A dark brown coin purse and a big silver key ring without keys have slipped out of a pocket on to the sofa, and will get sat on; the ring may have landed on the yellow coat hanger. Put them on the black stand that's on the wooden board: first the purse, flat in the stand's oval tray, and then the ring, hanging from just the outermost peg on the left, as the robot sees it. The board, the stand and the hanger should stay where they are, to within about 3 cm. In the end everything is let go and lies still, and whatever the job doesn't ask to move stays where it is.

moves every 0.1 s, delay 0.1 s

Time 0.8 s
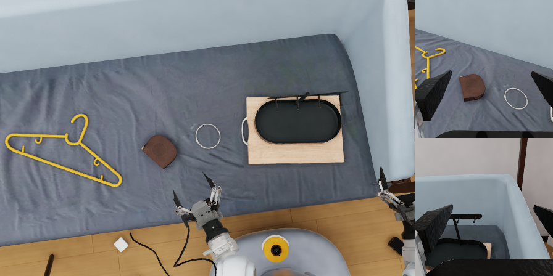C581 R626776277484503599599505516098e648750117 L483811271452537579584494554097e511768123

L481557529483487490500
L479556528483486489500e503524567
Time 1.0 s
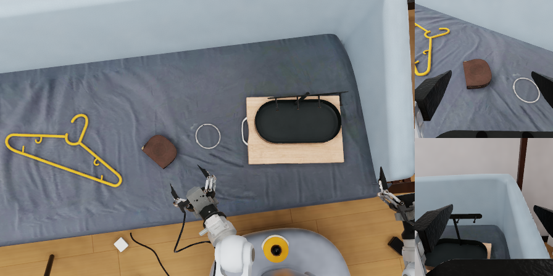C581 R626776277484503599599505516098e648750117 L479823276449551569579496562097e513774135

L480556527482486489500e495519572
L476549530487491493500
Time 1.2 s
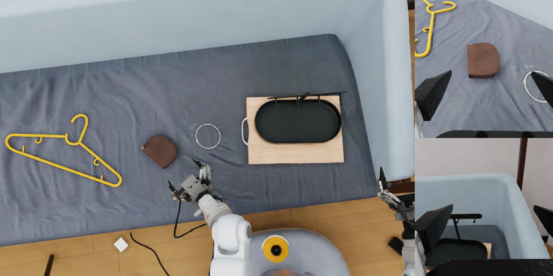C581 R626776277484503599599505516098e648750117 L475835281447564556572499570097e513778148

L477548530491493495500
L481536518494496497500
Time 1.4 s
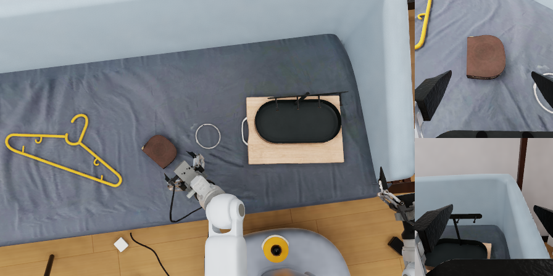C581 R626776277484503599599505516098e648750117 L470845287447569549568500573097e512780159

L489521512e474498521
L494509505e475497508
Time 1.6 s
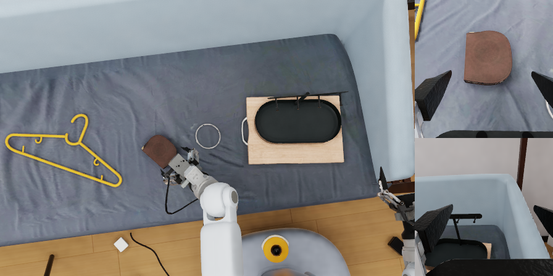C581 R626776277484503599599505516098e648750117 L469850290448571547567499575097e509780165

L494501502
hold
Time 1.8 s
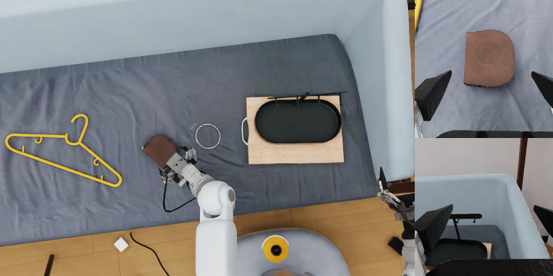C581 R626776277484503599599505516098e648750117 L467850290447571547567501574097e506779166

hold
hold
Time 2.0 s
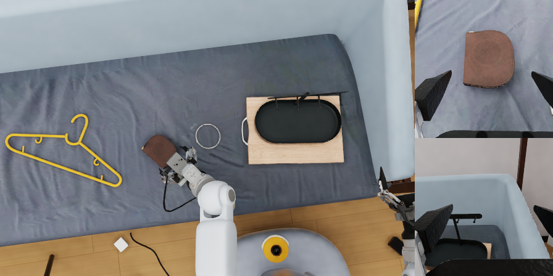C581 R626776277484503599599505516098e648750117 L467850290447571547567501574097e506779166

hold
L496507504500499501500
L492514508
L490519511500499500500e485497518
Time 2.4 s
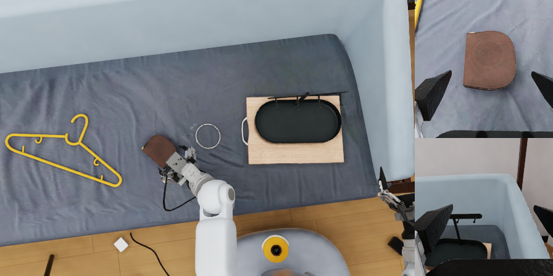C581 R626776277484503599599505516098e648750117 L466853291446570547566501575097e505779168

L488520512e481495521
L483518512
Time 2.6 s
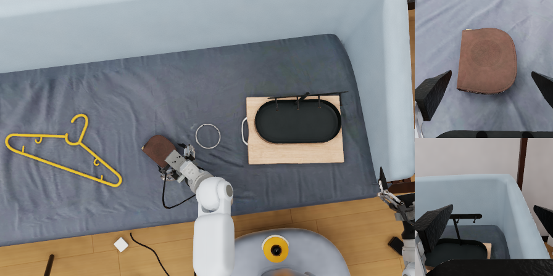C581 R626776277484503599599505516098e648750117 L464857294446570546566500576097e502779172

L485518511
L489515509
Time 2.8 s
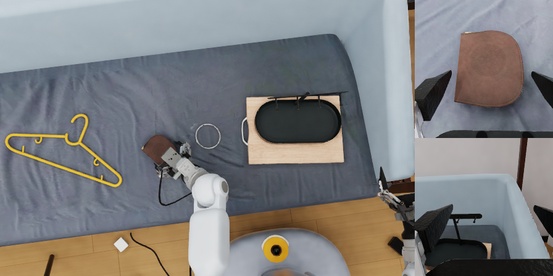C581 R626776277484503599599505516098e648750117 L461860296446570546566501575097e500778176

L491512507e488495514
L495506504e488496509
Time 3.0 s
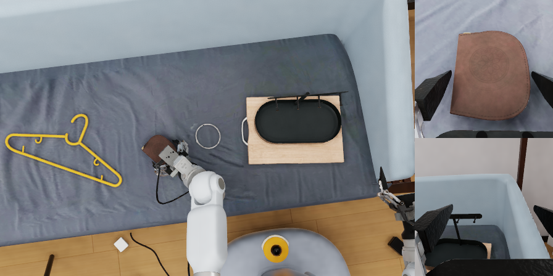C581 R626776277484503599599505516098e648750117 L460863298447571546565500576097e499777178

L496500501
L499500500500500501460
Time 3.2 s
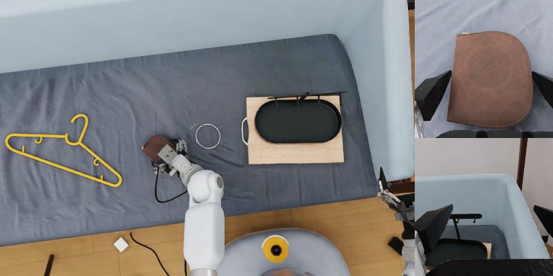C581 R626776277484503599599505516098e648750117 L458863298446570546566501575097e497777179

L500500500500500500460
L500500500500500500460
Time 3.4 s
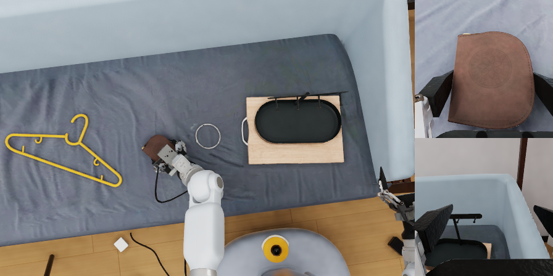C581 R626776277484503599599505516098e648750117 L458863298446570546566501575077e497777179

L501501499500500500460
L501501499500500500460
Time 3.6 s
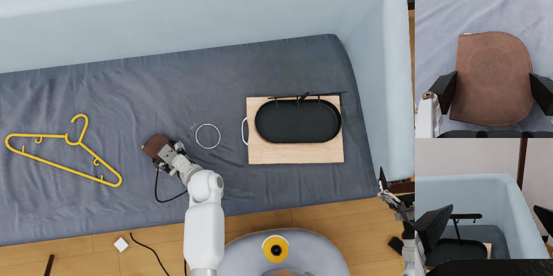C581 R626776277484503599599505516098e648750117 L458863298446570546566501575077e497777180

L501501499500500500460
hold
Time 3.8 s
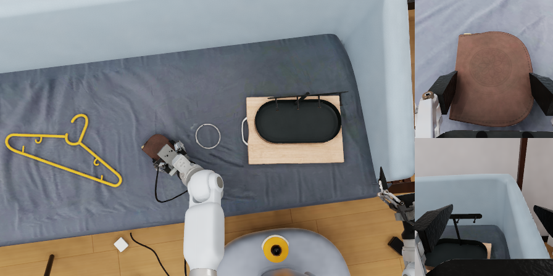C581 R626776277484503599599505516098e648750117 L458863298445570546566501575077e497777179

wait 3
L500490500
L500480500
L503471503
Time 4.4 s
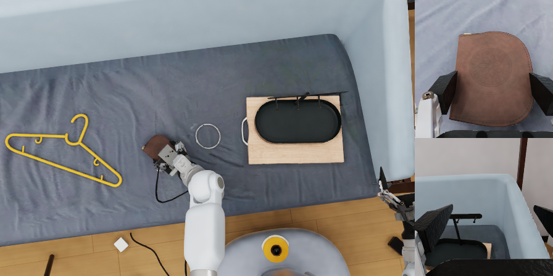C581 R626776277484503599599505516098e648750117 L459860297446571546566502575077e497777178

L506468504501501500490
L531476506501507500490e490498491
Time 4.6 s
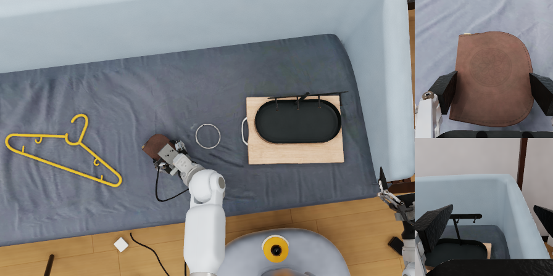C581 R626776277484503599599505516098e648750117 L461855298446571546566502575077e496777176

L551483508501513500490e491498491
L565489509500516500490
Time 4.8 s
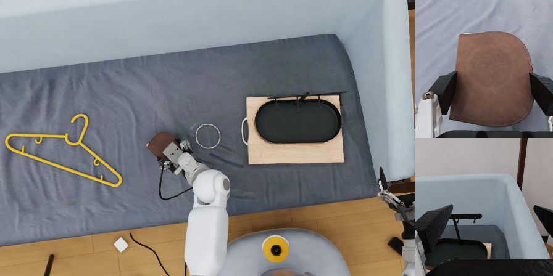C581 R626776277484503599599505516098e648750117 L471852299450571550572501569077e495777174

L566490509501515500490
L568490510501515500490
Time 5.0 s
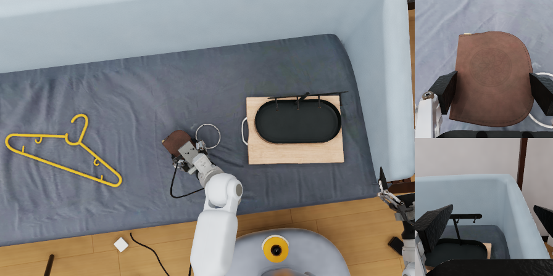C581 R626776277484503599599505516098e648750117 L483850301456571555579502561077e496777173

L569491509500516500490
L569491510501515500490e501499507
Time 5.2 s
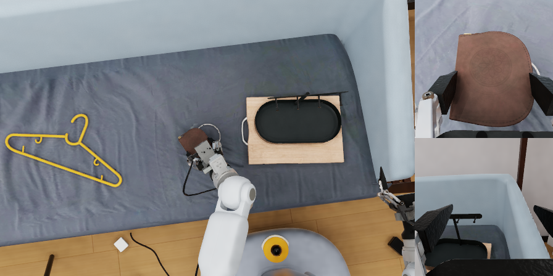C581 R626776277484503599599505516098e648750117 L497849302462571559585502552077e497777173

L568491510501515499490e500499511
L568489511501516500490
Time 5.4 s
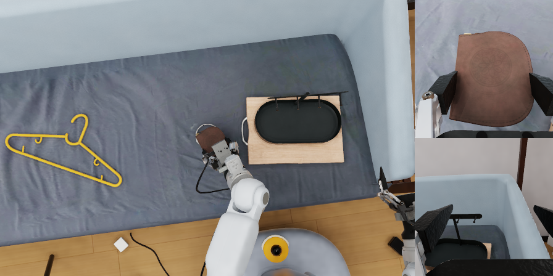C581 R626776277484503599599505516098e648750117 L511849303469571563590502543077e498777175

L567488512501515500490
L569489511501515499490
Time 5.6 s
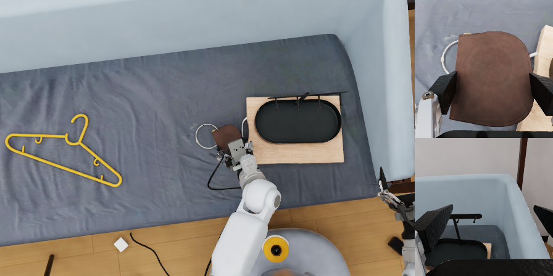C581 R626776277484503599599505516098e648750117 L525847304476571566595502533077e500778177

L568489511501515500490e505498522
L565491510501515500490e504496526
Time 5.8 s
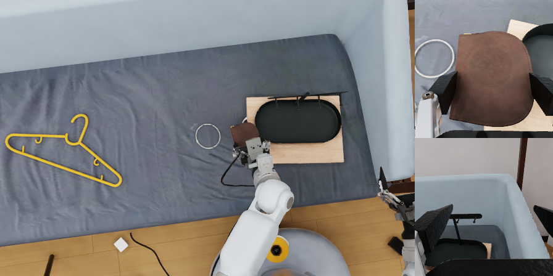C581 R626776277484503599599505516098e648750117 L539845306484571568597501522077e501777181

L563490510501515500490
L551492509500512500490
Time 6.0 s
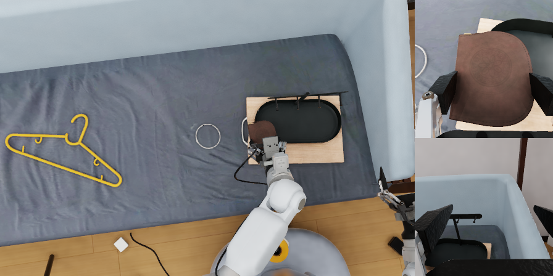C581 R626776277484503599599505516098e648750117 L552844308491571570599501512077e503777185

L543493508501510500490
L527495507501506501490e499494521
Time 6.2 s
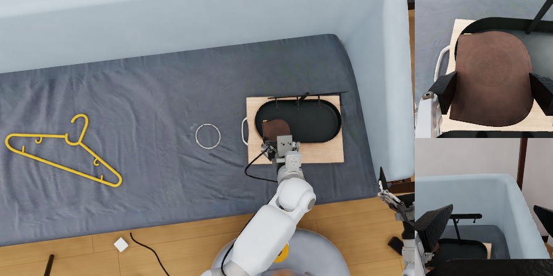C581 R626776277484503599599505516098e648750117 L561843309497571570600500505077e505776188

L517497504500504501490e494493521
L505495505
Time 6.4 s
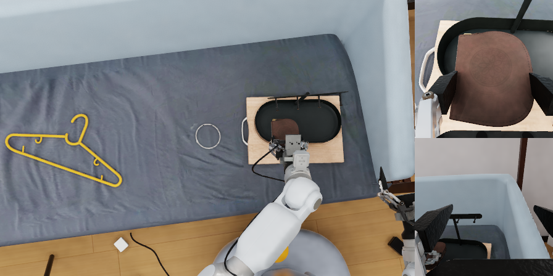C581 R626776277484503599599505516098e648750117 L566843309499572570600500502077e505776191

L497497504
L496499502
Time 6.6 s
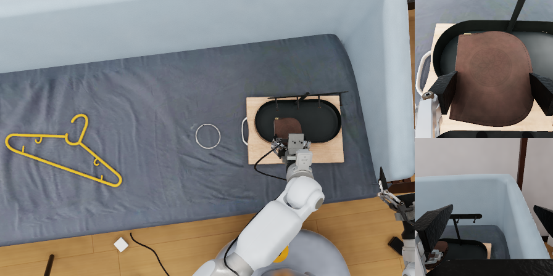C581 R626776277484503599599505516098e648750117 L566843309499571570600501501077e504775193

L497498503
L498498503
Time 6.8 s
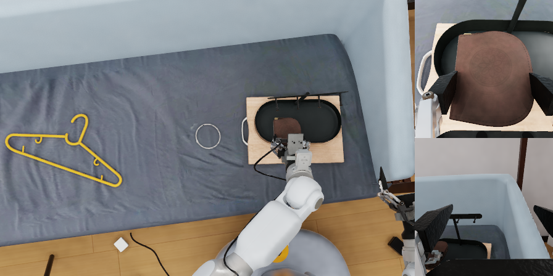C581 R626776277484503599599505516098e648750117 L566843309499571570600501501077e504775193

L498498503
L498499501
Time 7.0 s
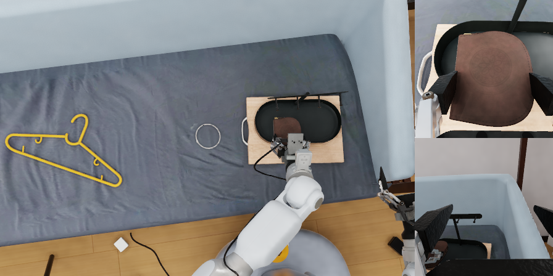C581 R626776277484503599599505516098e648750117 L566842310499571570600501501077e504775193

hold
hold
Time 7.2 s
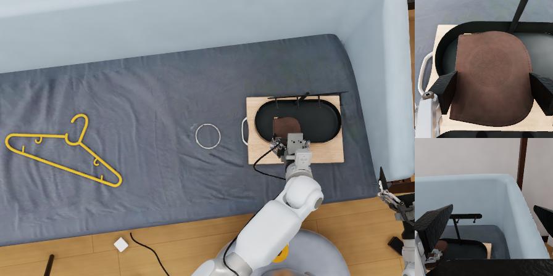C581 R626776277484503599599505516098e648750117 L565842310498571570600501501077e504775193

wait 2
L501502509
L501505518501499500490
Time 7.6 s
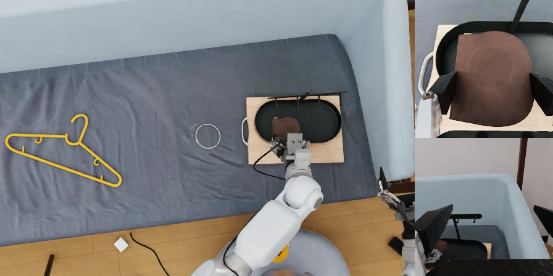C581 R626776277484503599599505516098e648750117 L565843311498571570600501501077e504775194

L501509525
L501512528502500500490e507491526
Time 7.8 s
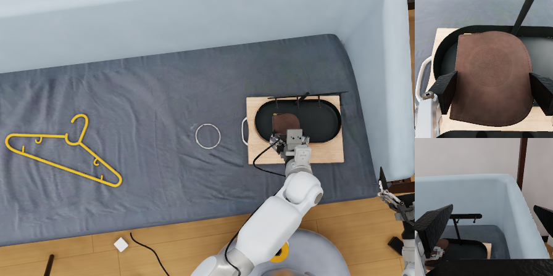C581 R626776277484503599599505516098e648750117 L566844315498571571600501502077e506774198

L499515523e505490524
L498519515
